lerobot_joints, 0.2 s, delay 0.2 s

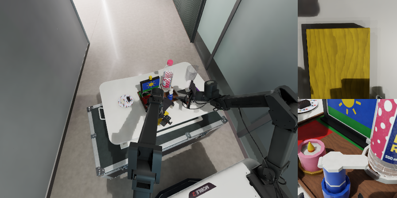R joints 8 119 64 32 -36 -16, 509 -125 71, 64 69 -35, 73 -68 0, 39. L joints -30 133 113 -56 7 34, 433 32 24, 13 -23 -97, -90 -44 -1, 63. Camera 142 209 709, 52 -20 -83, -37 -93 0
{"right_j1.pos": 8.0, "right_j2.pos": 119.4, "right_j3.pos": 63.6, "right_j4.pos": 32.1, "right_j5.pos": -35.7, "right_j6.pos": -15.5, "right_grip.pos": 45, "left_j1.pos": -30.0, "left_j2.pos": 133.5, "left_j3.pos": 113.5, "left_j4.pos": -55.6, "left_j5.pos": 6.6, "left_j6.pos": 33.6, "left_grip.pos": 72}

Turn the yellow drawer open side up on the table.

{"right_j1.pos": 8.0, "right_j2.pos": 119.4, "right_j3.pos": 63.6, "right_j4.pos": 32.1, "right_j5.pos": -35.7, "right_j6.pos": -15.5, "right_grip.pos": 46, "left_j1.pos": -30.3, "left_j2.pos": 134.4, "left_j3.pos": 113.1, "left_j4.pos": -54.8, "left_j5.pos": 6.6, "left_j6.pos": 33.0, "left_grip.pos": 73}
